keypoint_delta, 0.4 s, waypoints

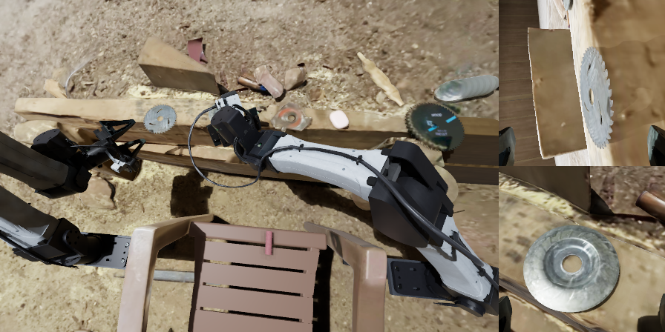R -78 517 343, -32 52 79, 92 -2 39, 98. L -370 526 306, 69 22 68, -15 97 -17, 89. Camera 564, -3 94 35, 100 4 0

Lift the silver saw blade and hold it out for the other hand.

R492503505497491506507491505 L507507506503498494499508500
